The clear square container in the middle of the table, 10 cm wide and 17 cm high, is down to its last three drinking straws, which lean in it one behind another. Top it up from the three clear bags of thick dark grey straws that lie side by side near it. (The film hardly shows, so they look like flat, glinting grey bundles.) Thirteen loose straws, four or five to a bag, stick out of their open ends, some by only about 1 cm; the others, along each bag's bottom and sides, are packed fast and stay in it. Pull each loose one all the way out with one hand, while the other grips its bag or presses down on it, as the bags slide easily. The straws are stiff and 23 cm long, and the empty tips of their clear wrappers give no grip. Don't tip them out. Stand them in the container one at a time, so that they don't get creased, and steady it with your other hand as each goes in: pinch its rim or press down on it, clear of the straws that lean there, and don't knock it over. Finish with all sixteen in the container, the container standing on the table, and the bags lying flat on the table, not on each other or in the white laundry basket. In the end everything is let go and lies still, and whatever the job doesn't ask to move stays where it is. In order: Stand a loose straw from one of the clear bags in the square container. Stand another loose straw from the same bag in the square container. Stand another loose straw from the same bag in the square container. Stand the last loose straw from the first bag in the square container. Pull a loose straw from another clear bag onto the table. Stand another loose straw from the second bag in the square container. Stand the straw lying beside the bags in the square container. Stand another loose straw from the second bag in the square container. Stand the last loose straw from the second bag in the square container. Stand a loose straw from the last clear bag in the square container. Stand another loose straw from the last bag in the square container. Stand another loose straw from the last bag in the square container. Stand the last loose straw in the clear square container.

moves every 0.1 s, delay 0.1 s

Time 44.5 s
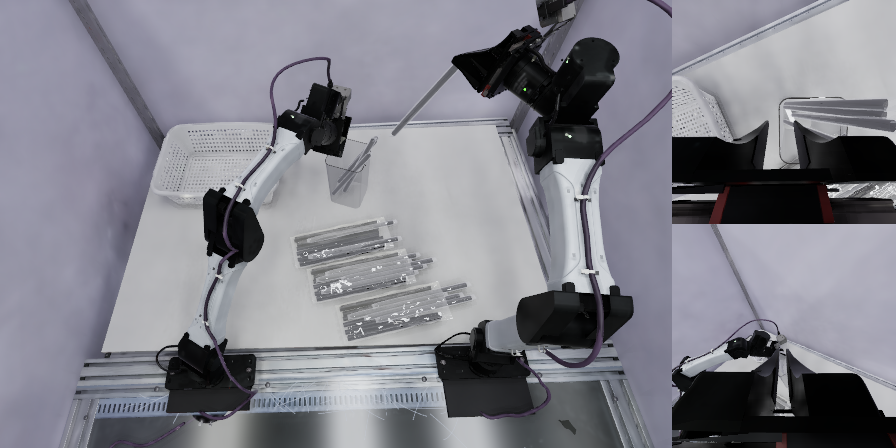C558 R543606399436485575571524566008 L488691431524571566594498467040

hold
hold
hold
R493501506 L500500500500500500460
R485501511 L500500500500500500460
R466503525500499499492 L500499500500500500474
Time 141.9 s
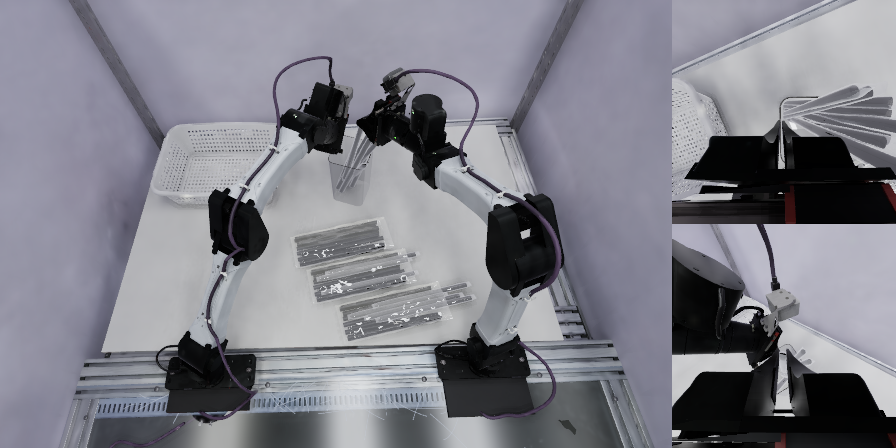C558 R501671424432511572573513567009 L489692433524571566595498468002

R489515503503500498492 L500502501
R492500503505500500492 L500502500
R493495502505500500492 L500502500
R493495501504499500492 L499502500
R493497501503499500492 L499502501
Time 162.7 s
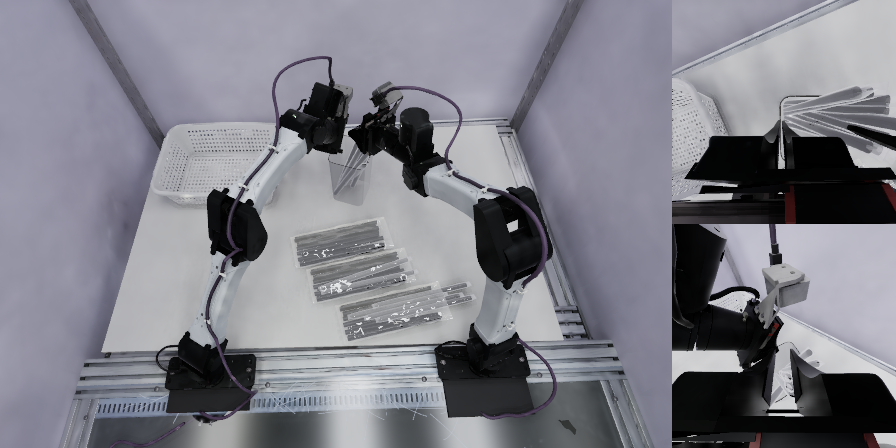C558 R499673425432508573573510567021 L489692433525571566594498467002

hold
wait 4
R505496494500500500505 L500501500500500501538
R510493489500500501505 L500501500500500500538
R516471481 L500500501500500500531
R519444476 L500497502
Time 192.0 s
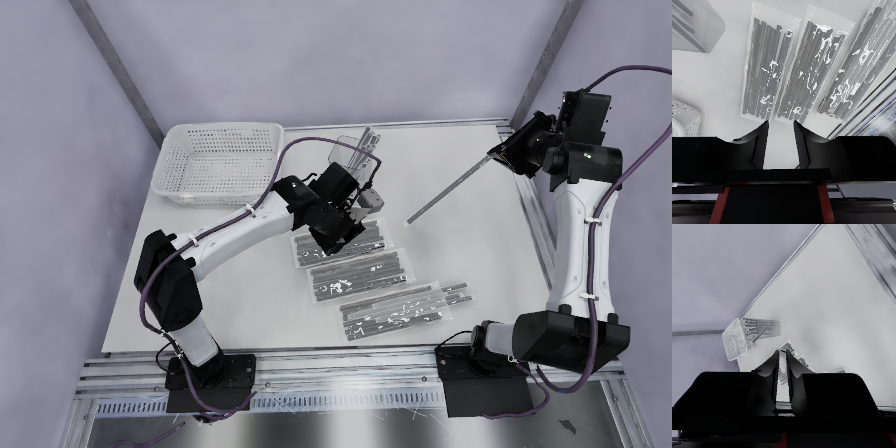C558 R567648386483551584574563476009 L489689366535587535561507421040

R462408526551469486492 L488424582519463479500
R462406524553469485492 L488441593518466480500
R461405523554469485492 L492453603519469481500
R461408521553470486492 L498469608517473483500
R462411519551470486492 L502476609517476484500
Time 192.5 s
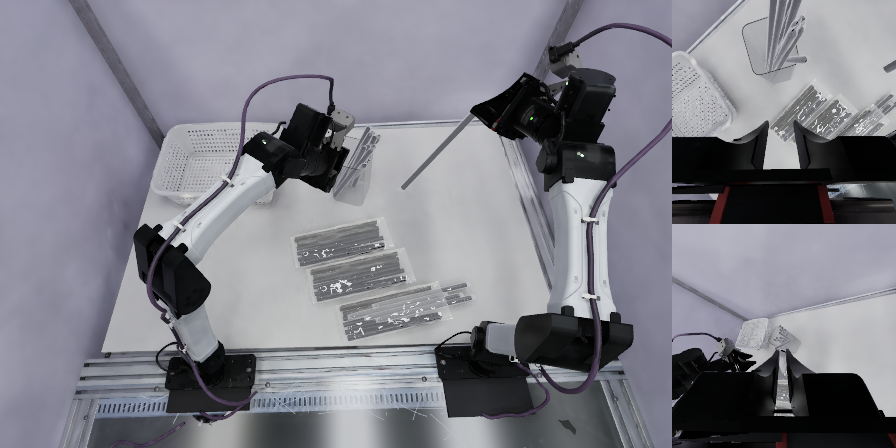C558 R554626396456514589579554531009 L484674400532572562588503452040

R469422512544476488492 L511488599514483487500
R475432504538481490492 L516500586511488491500
R483447495529488492492 L515500561508493494500
R489458491523493494492 L512496542507495496500
R493466491518496496492 L504485521506496497500
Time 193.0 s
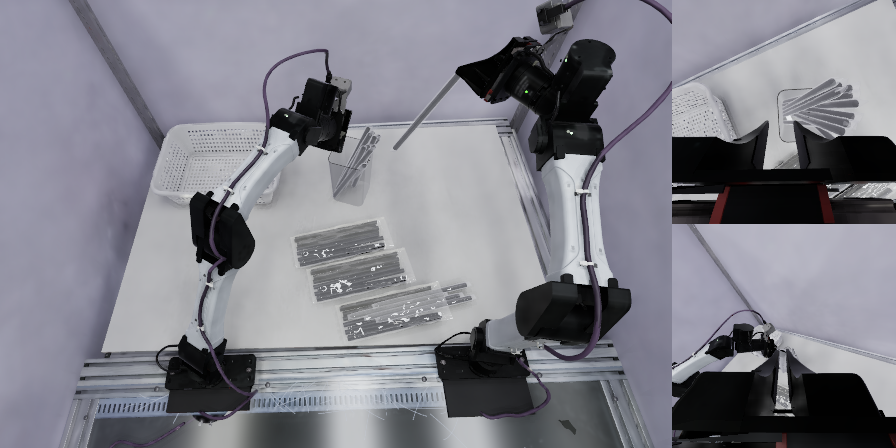C558 R547613402438493578572535560009 L490684430528566570593499464040

R495471492515497497492 L498474511506497496500
R496474493513498497492 L495471506506497497500
R496476493512498497492 L494473505506497497500
R497478494511499498492 L494473505505497497500
R498482495509500498492 L494473505505497497500
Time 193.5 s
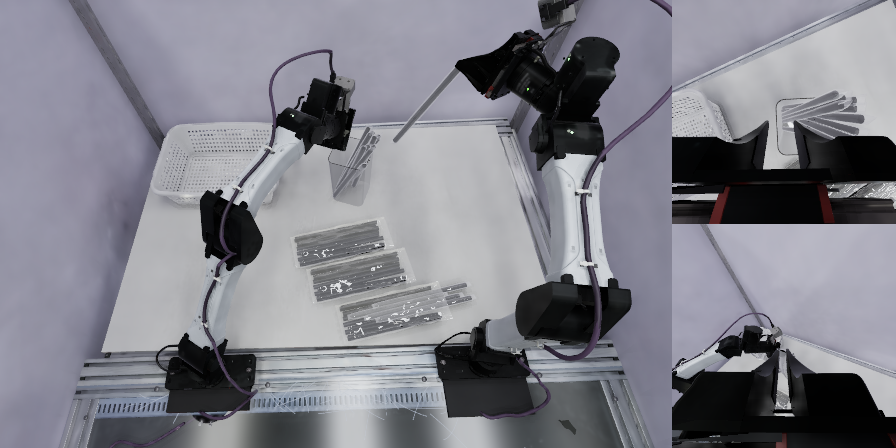C558 R546608401436487576571528565009 L491682432528564571594498465040

R499488496506500499492 L495479504504497498500
R500492496503500500492 L496491503
R500495497 L497511500497498502500
R500497497 L497522499494499503500
R501499498 L497532499492499504500
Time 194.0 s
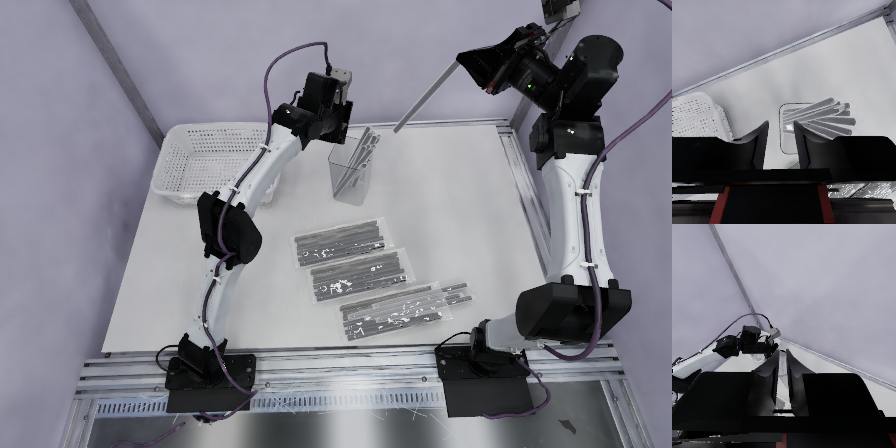C558 R546606401436484575571524566008 L490679433528562573594497466040

R501499498 L498540499490499505500
L499539499490500505500
L499533498491500504500
R500502500 L499521497494500503500
R500503501 L499511497496500501500
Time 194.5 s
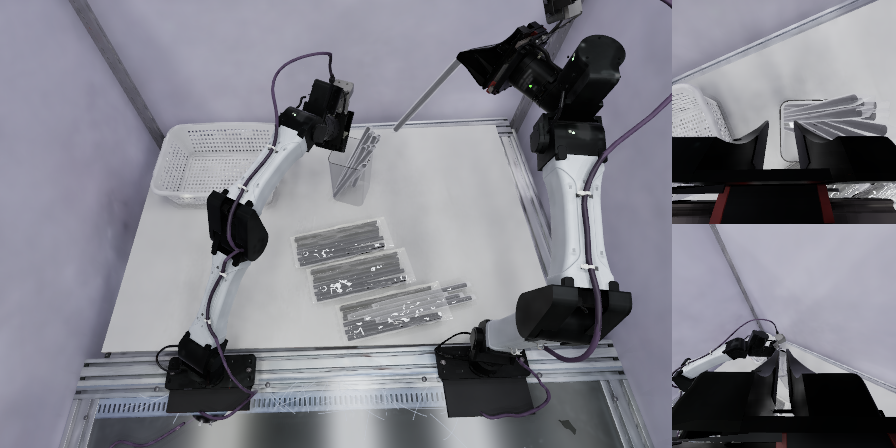C558 R546605400436484575571524566008 L489690433524570567595499467040

R500502501 L500506498
R500502501 L501505499
R500502500 L501506499
R500502500 L501506499
R500502501 L501506499
L500506500
L500505500
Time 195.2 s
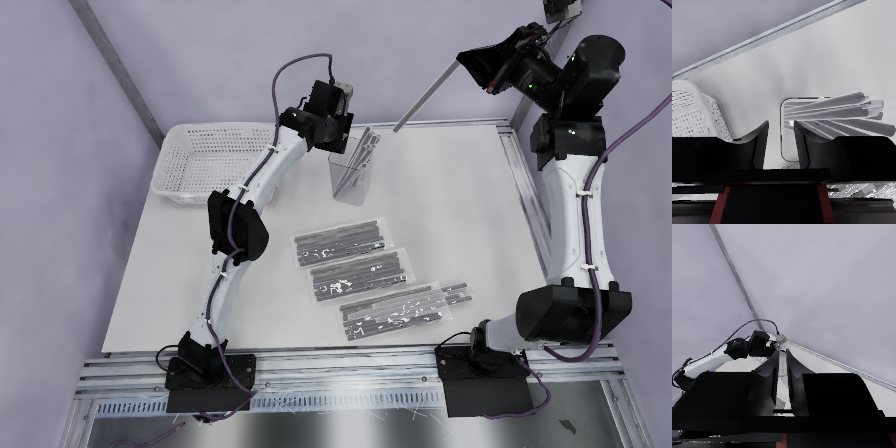C558 R546605400436484575571525566008 L489691433524571567595498468040

L501503500
hold
hold
hold
hold
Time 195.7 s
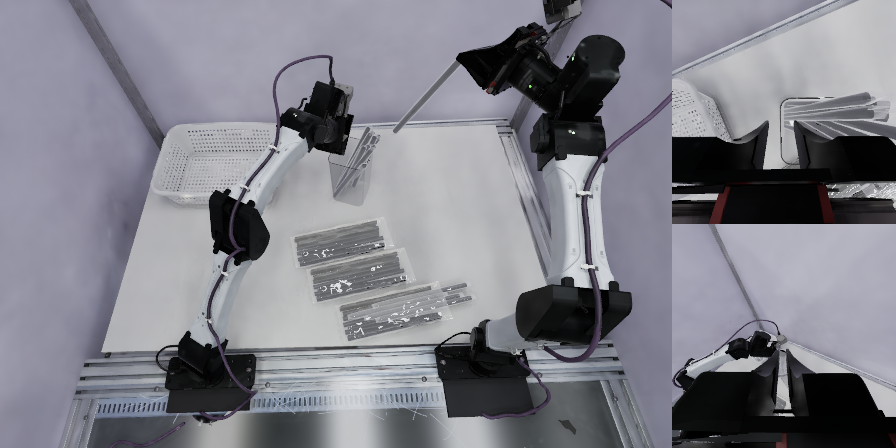C558 R546606400436484575571525566008 L489692433524571566595498468040

R496502508500503499492 L500499499500500500460
R492503515500505498492 L500499499500500500460
R476505528500505497492 L500499499500500500474
R465509541500506496492
R455513551500505495492
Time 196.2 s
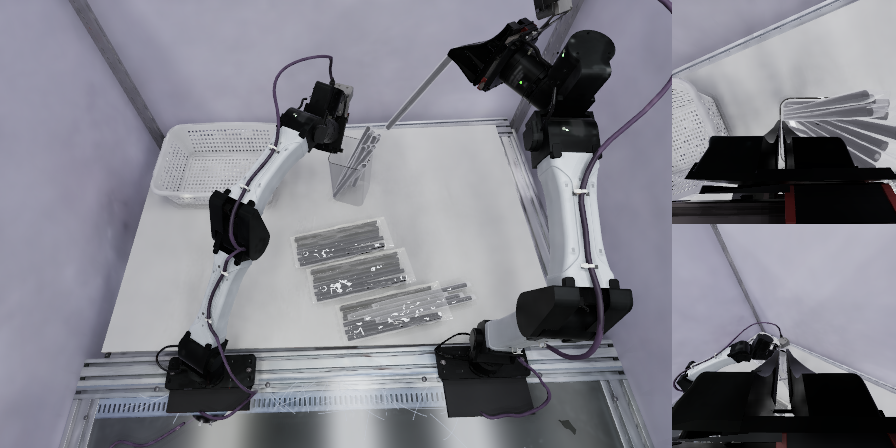C558 R537603403435483574570523567008 L489692433524571566595498468002

R452516555500505494492
R456524549502505493492 L500500501
R460530541504504493492 L500502501
R470545529504504492492 L501501501
R477553523505503492492 L501501501
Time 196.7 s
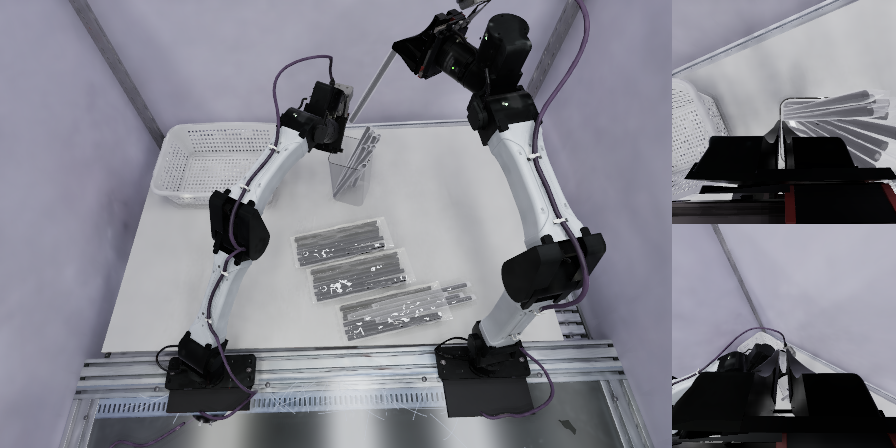C558 R517611417433488573570520568008 L489692433524571566595498468002

R482567520503503492493 L501501501
R482569516502503492493 L501501501
R483563514504502492492 L501501501
R483560513506502492493 L501502501
R483561514506502492492
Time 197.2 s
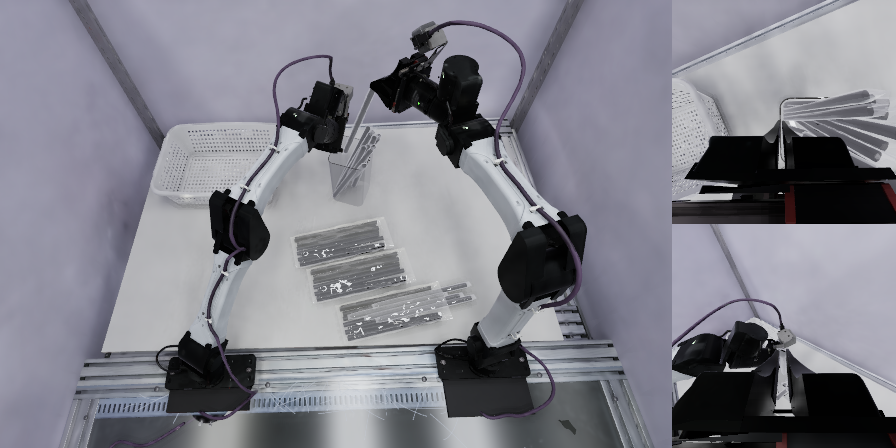C558 R509638420432498573572517568008 L489692433524571566595498468002

R482568515504502492492
R482572514502501492493
R482573513501501492492
R486561509501501493492
R490549506500501494492
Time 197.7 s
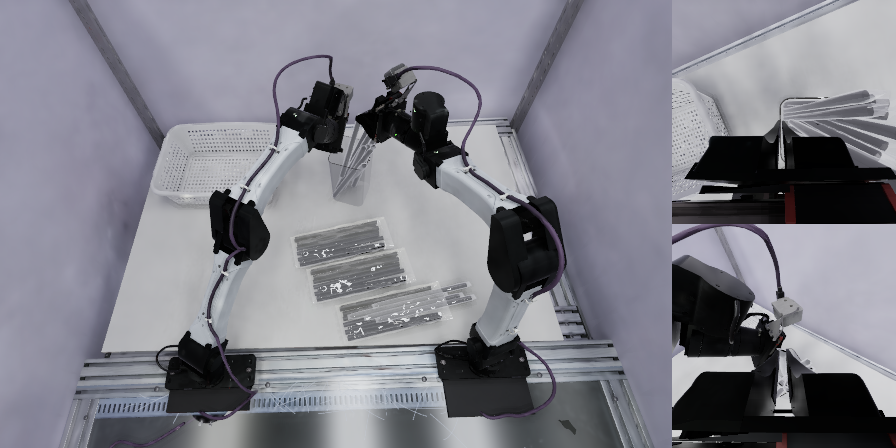C558 R501665423431507572572514568008 L489692433524571566595498468002

R495529504502501496493
R500514504504501497492
R501509503504501498492
R501510503503501498493
R501511502503501498493
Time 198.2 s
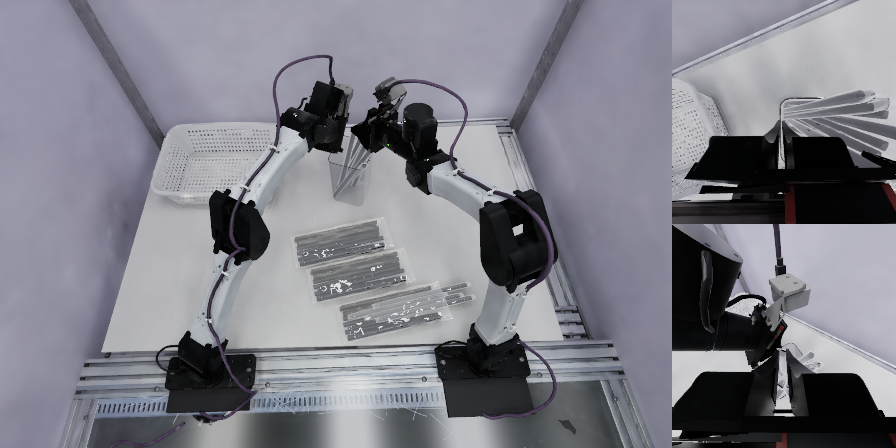C558 R500669423431508572572513568008 L489692433524571566595498468002

R501512502502501498492
R501512502
R500508502
R500503502
hold
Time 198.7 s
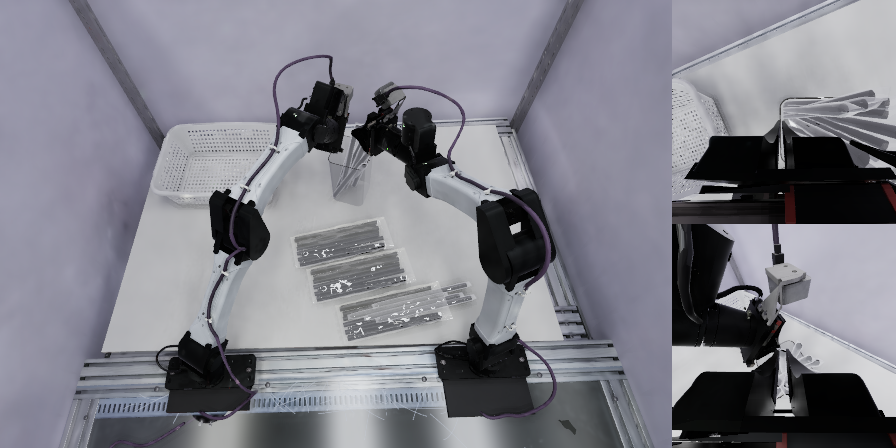C558 R500672424432508573573511567008 L489692433524571566595498468002

hold
hold
hold
hold
hold
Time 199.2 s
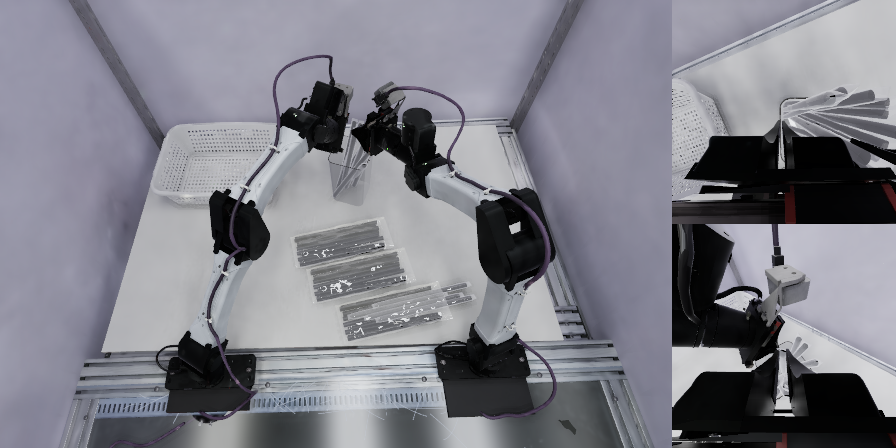C558 R500672424432507573573510567008 L489692433524571566595498468002

hold
hold
R500500499500500500514
R500500499500500500514
R500500499500500500513
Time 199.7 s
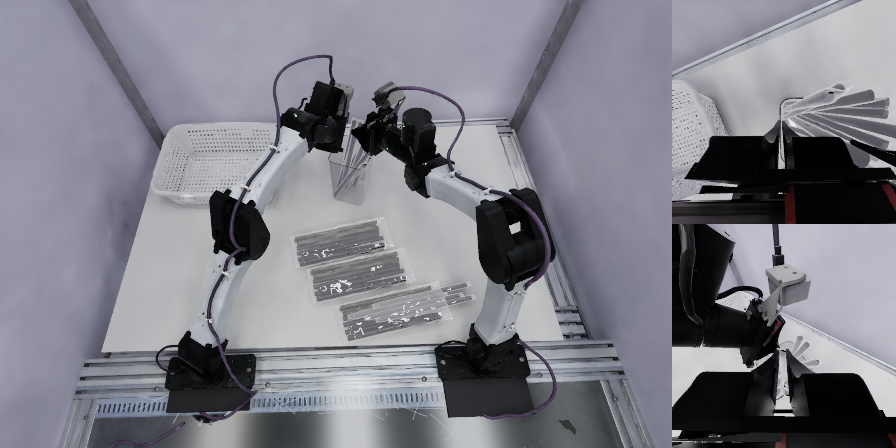C558 R500672424432507573573510567020 L489692433524571566595498468002

hold
hold
hold
hold
hold
